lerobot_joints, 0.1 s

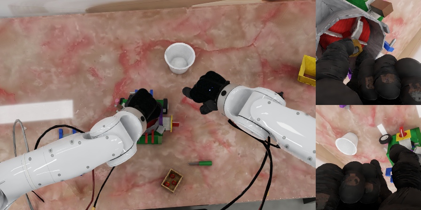R joints -21 -21 7 -117 -30 -1 28, 442 -168 228, -12 24 -96, -92 -38 2, 33, tips 8 -124 200, 6 -170 199, 8 -122 129, 21 -120 123, 32 -118 111. L joints 33 -59 -8 -106 61 11 -47, 443 -11 163, 0 0 -100, 89 -46 0, 20, tips -4 126 187, -7 162 189, -1 122 126, 9 123 120, 18 125 100. Camera 79 -20 1214, 34 -3 -94, -9 -100 0
{"right_j1.pos": -21.2, "right_j2.pos": -20.7, "right_j3.pos": 7.1, "right_j4.pos": -117.1, "right_j5.pos": -29.6, "right_j6.pos": -0.6, "right_j7.pos": 28.3, "right_grip.pos": 35, "right_thumb_x.pos": 8.2, "right_thumb_y.pos": -123.5, "right_thumb_z.pos": 199.6, "right_index_x.pos": 6.1, "right_index_y.pos": -170.1, "right_index_z.pos": 199.0, "right_middle_x.pos": 8.2, "right_middle_y.pos": -121.7, "right_middle_z.pos": 129.4, "right_ring_x.pos": 21.2, "right_ring_y.pos": -120.3, "right_ring_z.pos": 123.2, "right_little_x.pos": 31.5, "right_little_y.pos": -117.9, "right_little_z.pos": 111.2, "left_j1.pos": 33.4, "left_j2.pos": -58.7, "left_j3.pos": -8.1, "left_j4.pos": -106.2, "left_j5.pos": 60.7, "left_j6.pos": 10.9, "left_j7.pos": -46.6, "left_grip.pos": 21, "left_thumb_x.pos": -4.3, "left_thumb_y.pos": 125.6, "left_thumb_z.pos": 187.0, "left_index_x.pos": -6.8, "left_index_y.pos": 162.0, "left_index_z.pos": 189.3, "left_middle_x.pos": -0.8, "left_middle_y.pos": 121.8, "left_middle_z.pos": 125.6, "left_ring_x.pos": 8.8, "left_ring_y.pos": 122.8, "left_ring_z.pos": 119.8, "left_little_x.pos": 17.8, "left_little_y.pos": 124.6, "left_little_z.pos": 100.4}

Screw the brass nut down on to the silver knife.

{"right_j1.pos": -21.2, "right_j2.pos": -20.7, "right_j3.pos": 7.1, "right_j4.pos": -117.1, "right_j5.pos": -29.6, "right_j6.pos": -0.6, "right_j7.pos": 28.3, "right_grip.pos": 37, "right_thumb_x.pos": 8.8, "right_thumb_y.pos": -123.5, "right_thumb_z.pos": 199.6, "right_index_x.pos": 6.3, "right_index_y.pos": -169.7, "right_index_z.pos": 198.8, "right_middle_x.pos": 8.2, "right_middle_y.pos": -121.7, "right_middle_z.pos": 129.4, "right_ring_x.pos": 21.2, "right_ring_y.pos": -120.3, "right_ring_z.pos": 123.2, "right_little_x.pos": 31.5, "right_little_y.pos": -117.9, "right_little_z.pos": 111.2, "left_j1.pos": 33.0, "left_j2.pos": -58.0, "left_j3.pos": -7.8, "left_j4.pos": -106.1, "left_j5.pos": 60.1, "left_j6.pos": 9.4, "left_j7.pos": -45.1, "left_grip.pos": 11, "left_thumb_x.pos": -4.4, "left_thumb_y.pos": 125.9, "left_thumb_z.pos": 186.9, "left_index_x.pos": -7.0, "left_index_y.pos": 162.2, "left_index_z.pos": 189.4, "left_middle_x.pos": -0.8, "left_middle_y.pos": 121.8, "left_middle_z.pos": 125.5, "left_ring_x.pos": 8.8, "left_ring_y.pos": 122.9, "left_ring_z.pos": 119.7, "left_little_x.pos": 17.8, "left_little_y.pos": 124.6, "left_little_z.pos": 100.4}
